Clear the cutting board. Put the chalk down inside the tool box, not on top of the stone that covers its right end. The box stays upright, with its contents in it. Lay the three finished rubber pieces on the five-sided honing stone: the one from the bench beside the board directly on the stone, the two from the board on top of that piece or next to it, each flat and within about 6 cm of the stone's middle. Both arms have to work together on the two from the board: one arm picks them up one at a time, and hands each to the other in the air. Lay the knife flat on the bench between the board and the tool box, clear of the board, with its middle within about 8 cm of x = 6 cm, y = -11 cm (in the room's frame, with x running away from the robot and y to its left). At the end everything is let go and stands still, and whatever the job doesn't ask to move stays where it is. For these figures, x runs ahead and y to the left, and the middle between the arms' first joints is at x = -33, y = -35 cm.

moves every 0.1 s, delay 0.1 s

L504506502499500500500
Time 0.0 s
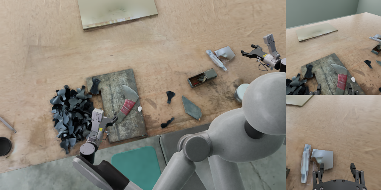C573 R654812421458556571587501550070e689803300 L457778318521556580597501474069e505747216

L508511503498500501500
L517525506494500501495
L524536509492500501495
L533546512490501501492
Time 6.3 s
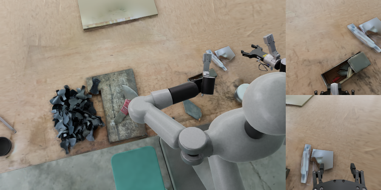C573 R654812421458556571587501550070e689803300 L579825376503590544600501491018e503765321

L502498501
L502498500
L501498501
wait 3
L501502502
L501505504
L501513507500501500490e501490506
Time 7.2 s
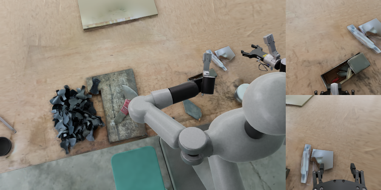C573 R654812421458556571587501550070e689803300 L579825377504590544600500492018e503764322

L501520508e502488508
L498521511
L499524509
L500522503
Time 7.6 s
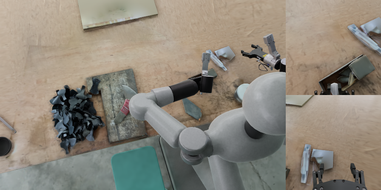C573 R654812421458556571587501550070e689803300 L580832381504589545600500491018e504762324

L500518499e502498503
L500511499e501493505
L498505501
L499502500500501500514
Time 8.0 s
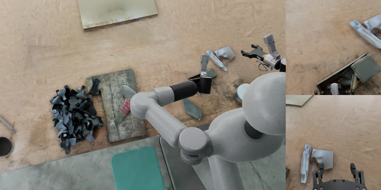C573 R654812421458556571587501550070e689803300 L580838381504590544600500491018e505762325

L500502500499500500509
L499501500500500500506e500493504
Le500493503
hold
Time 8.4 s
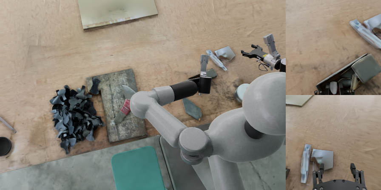C573 R654812421458556571587501550070e689803300 L580838381505590544600499491027e505761326

hold
hold
hold
L499497500
L500493500
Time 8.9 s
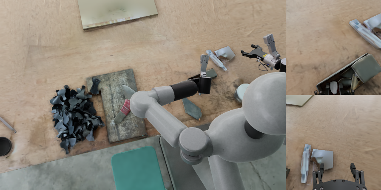C573 R654812421458556571587501550070e689803300 L580838381505590544600499490027e505760326

L499485500
L498478500e496483504
L489478494498501500500e488479498
L479480488496502501500
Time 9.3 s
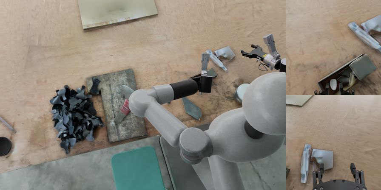C573 R654812421458556571587501550070e689803300 L579832379505590543599499490027e503756325

L465489478492503502507
L457495471491504502507
L450500467490504502510
L447503463488504502506
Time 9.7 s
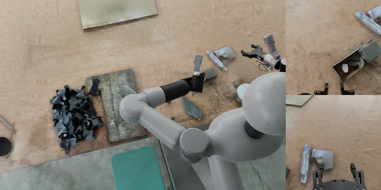C573 R654812421458556571587501550070e689803300 L565829369506595531599500484033e493749317

L447505464488503502508
L450507465489503503506
L461510472492503502506
L471513479494502501500e491503475
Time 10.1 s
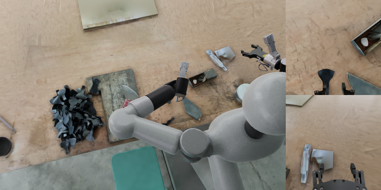C573 R654812421458556571587501550070e689803300 L545831355504599515597500477041e482744302

L484513487496500501500e496507487
L493512494
L498506498
L499502499
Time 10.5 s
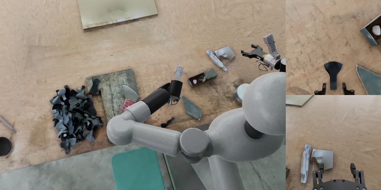C573 R654812421458556571587501550070e689803300 L540836350503599511597500476044e480746296

hold
hold
L500504500
L500507499
L500512499499500500495
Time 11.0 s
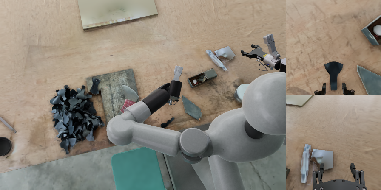C573 R654812421458556571587501550070e689803300 L539837350503599511597500476044e481746296

L500515499499500500495
L500514499499500500495
L501511498
L501507499
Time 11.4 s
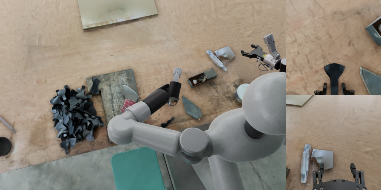C573 R654812421458556571587501550070e689803300 L539842350503599510597500477039e481748297

L501504499
L500503499500500500462
L500503499500500500462
L499502499500500501475
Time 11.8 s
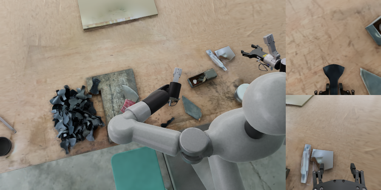C573 R654812421458556571587501550070e689803300 L540843350503599510597499476024e481749297

L499502499500500501478
L499502499499500500479
L499502499499500500479
L499501499
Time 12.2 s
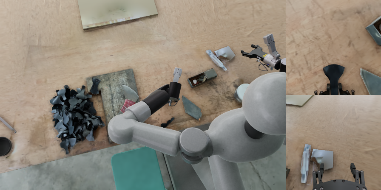C573 R654812421458556571587501550070e689803300 L539843350503599510597499476022e481749297

L499501499
L499502499
L499502499
L499501499
L499501499
L499502499
L499502499
L499501499
L499497499
L500492498
L504485497500506500490
L508481496501511500490
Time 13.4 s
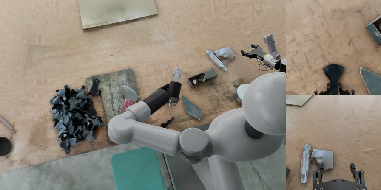C573 R654812421458556571587501550070e689803300 L540841349503600509597499475022e481748297

L515483493502519500490
L520486488501527500490
L525490484500532499490
L528493483500534499490
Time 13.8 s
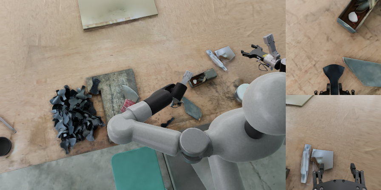C573 R654812421458556571587501550070e689803300 L546836345505599508584500446022e481746298

L529496480500534500490
L530496479500535499490
L525495482500531500490
L519495485500527501490e512474528
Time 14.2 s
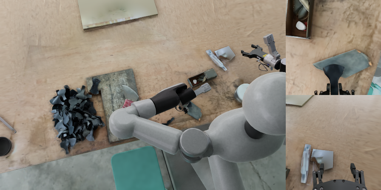C573 R654812421458556571587501550070e689803300 L557834337510599505548499412022e484744304

L514497490500520500490e511474523
L508497495501513501490
L503498498501506501490
L502499499e502494504
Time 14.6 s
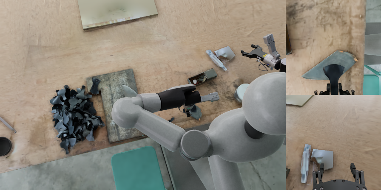C573 R654812421458556571587501550070e689803300 L562833333510599502525499403022e487737312

hold
hold
hold
hold
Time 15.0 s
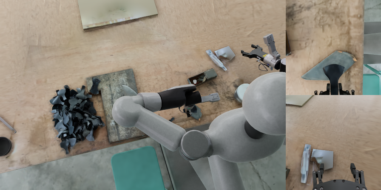C573 R654812421458556571587501550070e689803300 L562833333510599502524500403022e488736313

L501503500
L501507499500499500490
L500513497
L500516496500498500490e506497509
L500512497e507490511
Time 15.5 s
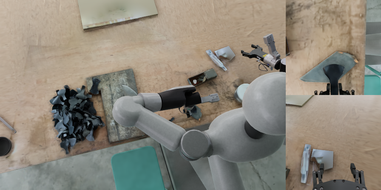C573 R654812421458556571587501550070e689803300 L563837332511599503525500403022e488737313

L498506500
L499503502500500500514
L499502501500500500511
L499501500500500500509e505490506
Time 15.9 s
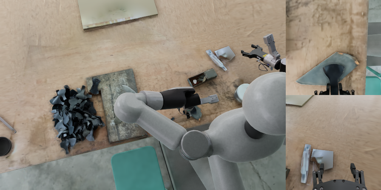C573 R654812421458556571587501550070e689803300 L563839332511599503526500403027e490735316

Le505490506
L498499502
hold
hold
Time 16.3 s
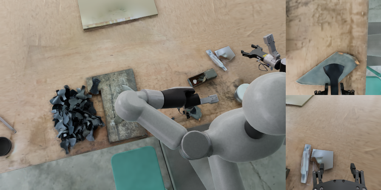C573 R654812421458556571587501550070e689803300 L563839332511599503525500403031e491733317

hold
hold
L500497500
L500493500
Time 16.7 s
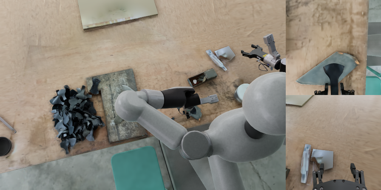C573 R654812421458556571587501550070e689803300 L563839332511599503526500403031e491732317

L496486500500499500506
L493480501500498500506e495480490
L479481502501495499509e486478475
L467483503501493499507
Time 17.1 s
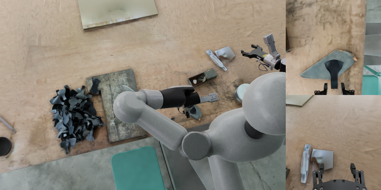C573 R654812421458556571587501550070e689803300 L560834332511599502528499404037e488728312

L452489502501488498509
L445493504502486497506e471505423
L440496502502484497508e476518415
L440497501502483497505
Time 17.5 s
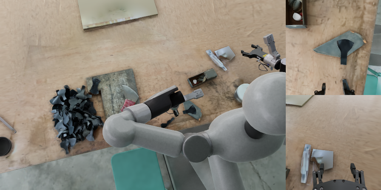C573 R654812421458556571587501550070e689803300 L540830333513599506541500409047e479726289

L440497502501483497507
L440496504502484497505
L440495505503484497508e508530443
L442496504503483496506
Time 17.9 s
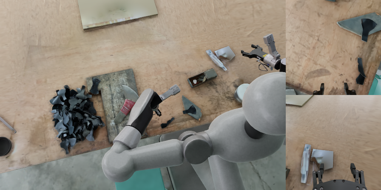C573 R654812421458556571587501550070e689803300 L515828333514598510560500420054e477734261

L439498500502484497508
L439498501502484498505
L441499503503485499507e503496490
L443500503503486499505e501492497
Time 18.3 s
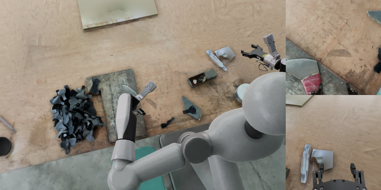C573 R654812421458556571587501550070e689803300 L491827335515597518576500435063e480741248

L456509497500490499505
L468511498500492499500
L483511499500496499500
L493511499
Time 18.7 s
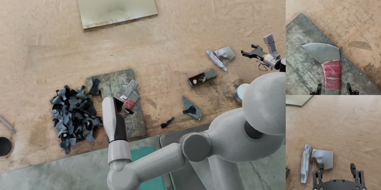C573 R654812421458556571587501550070e689803300 L474830335514597522585500447068e480739248

L499507500
L500502499
hold
hold
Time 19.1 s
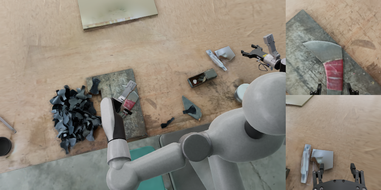C573 R654812421458556571587501550070e689803300 L473832335514597521585499447068e480738250

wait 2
L501504501
L502507502
L503512501
L503516501
L502515500
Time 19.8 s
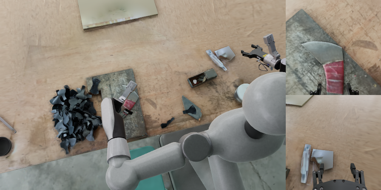C573 R654812421458556571587501550070e689803300 L474835336514596522585500447068e479738251

L501511500
L500507500
L500504499
L501502499500500500460
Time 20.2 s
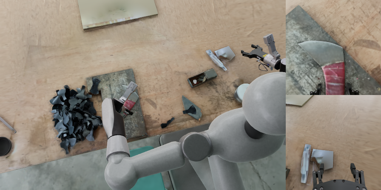C573 R654812421458556571587501550070e689803300 L474839336514597522585500447068e478737254

L501502500500500500460
L501501500500500500460
L501501499500501500460
L501501499500501500460
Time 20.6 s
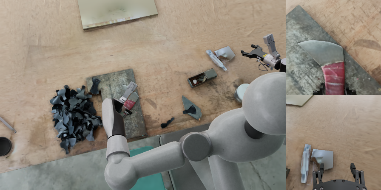C573 R654812421458556571587501550070e689803300 L474839336514597522585500447055e478737254

L501501499500500500460
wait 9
L500497499
L500492499
L506484504
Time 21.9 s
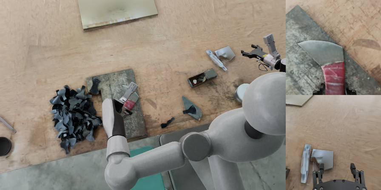C573 R654812421458556571587501550070e689803300 L474839335514597521585499447055e479737254

L512478512
L526479521
L536484525
L549490531
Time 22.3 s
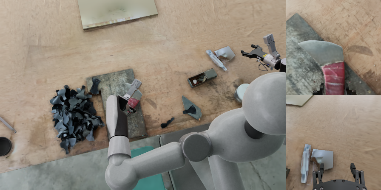C573 R654812421458556571587501550070e689803300 L482833339514597521585499448055e479737254

L554496533
L557499532
L557500530
L550503528e499508543
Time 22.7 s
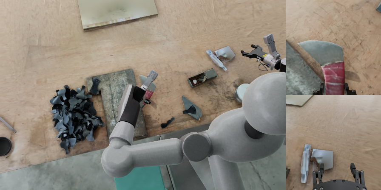C573 R654812421458556571587501550070e689803300 L503832351514597522586499448055e476734268

L543506525e502515537
L531515515
L519519509
L507516507
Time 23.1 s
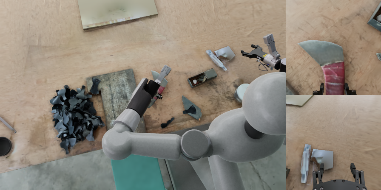C573 R654812421458556571587501550070e689803300 L518837358514597521585500447055e477738283

L503514504
L500509503
L500503503
L500499505501500500515
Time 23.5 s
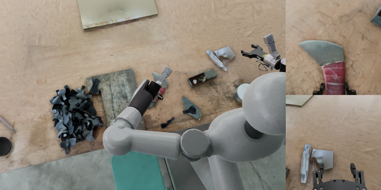C573 R654812421458556571587501550070e689803300 L520842359514597521585499447055e477739286

L500499504501500500515
L500499503501500500513
L500499503
L500499503
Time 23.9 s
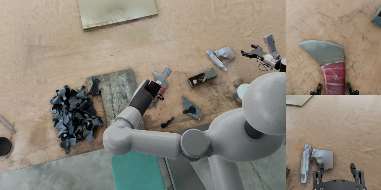C573 R654812421458556571587501550070e689803300 L520842359514597521585500447068e477740286

L500499502
hold
hold
L499496501
L499492500
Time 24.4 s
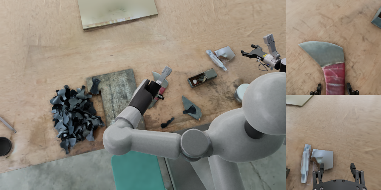C573 R654812421458556571587501550070e689803300 L520842360514597522585500447068e477739286

L496485500
L492480501501499500500
L477480502503497499500
L465482502505496499500
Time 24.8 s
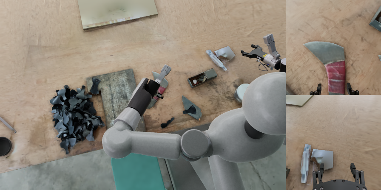C573 R654812421458556571587501550070e689803300 L517836360514596523585500447068e477738282

L449488502506494499495
L441492501507493498495
L435495500507491498493
L435496499507491499495
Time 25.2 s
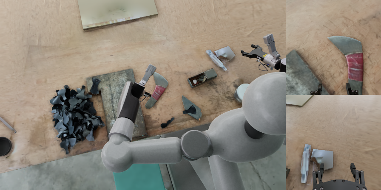C573 R654812421458556571587501550070e689803300 L497831361515593533588502453064e476736270

L435496499508492499493
L436496499508492499495
L435496499507491499494
L436497499506492499500
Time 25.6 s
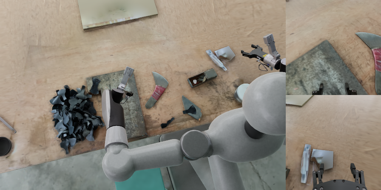C573 R654812421458556571587501550070e689803300 L471829362513588546593505464057e477736263

L436497498507492499494
L437498498507492499495
L439500498506492500493
L442502499506493500495e499514517
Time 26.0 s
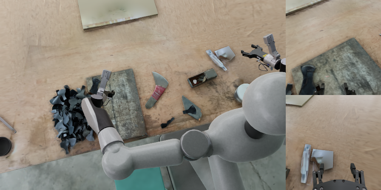C573 R654812421458556571587501550070e689803300 L445827362509582557597507475051e476737265

L455507498504495500500e500518517
L464515496503495500500
L481516497501497499500
L493513498
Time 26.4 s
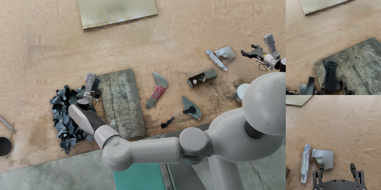C573 R654812421458556571587501550070e689803300 L428829362504578563598509482047e476742272

L499507500
L500504499
hold
hold
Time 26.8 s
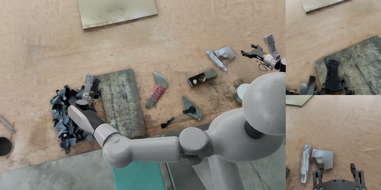C573 R654812421458556571587501550070e689803300 L427831362504578563598508483047e476744274

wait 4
L501501504
L502503507
L503506515500499500491
L504509521500499501491
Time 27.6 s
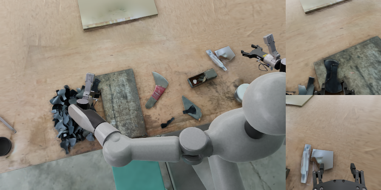C573 R654812421458556571587501550070e689803300 L427832364504578563598508483046e477745276

L506510523500500500490
L504510521500500500495
L502509514
L502508509
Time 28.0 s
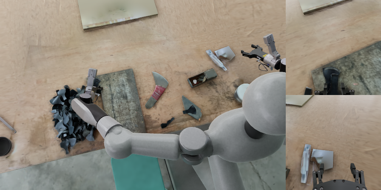C573 R654812421458556571587501550070e689803300 L429837372504578562598509483036e478748283

L500506504
L500504502
L501504500499500500464
L501504499499500500464
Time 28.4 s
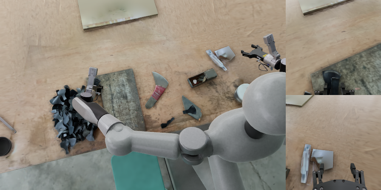C573 R654812421458556571587501550070e689803300 L429838374503577563598509484030e478750286

L500503498499500500477
L500502498499500500477
L500502498499500500478
L500502498
L500502498
L500502498
L500502498
L500502498
L500502498
L500502498
L500502498
L500502498
L500502498
R494500497500497500500 L500498498
R488500495500495500500 L500493498
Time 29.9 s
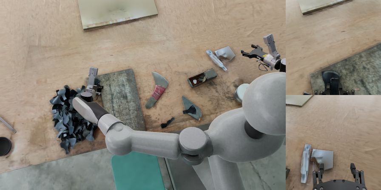C573 R653812421457556571586501551070e689803300 L429838375504578563598509483023e478750286

R474501488500489499500 L509485498500502500490
R462501483500483499500 L518478501501504499490
R452502478499478499494 L534478501501507499490
R447503476499476499494 L547480500501510499490
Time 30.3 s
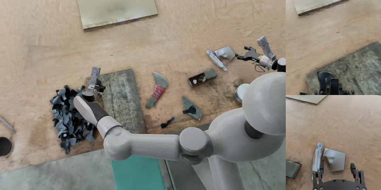C573 R641812415445556562575501566070e693801302 L435834373507579561597508479023e477746280

R446502476500476499493 L558484498501512498490
R446502476500476499500 L562487498501513498490
R446501477500475499495 L565489498501513498490
R445501477500475499500 L565489498501513498490
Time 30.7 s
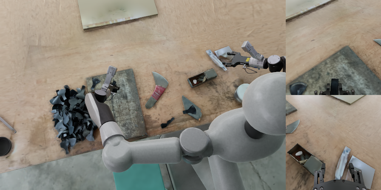C573 R618813404427557538547501588062e697798310 L459830372519579558592506462023e476740270

R446500477500476499495 L565489497500514498490
R446500477501476499500 L564488498500514499490
R445500478501475499494 L565488499501514499490e501503493
R444499478501475499500 L565488499501514498490e501505496
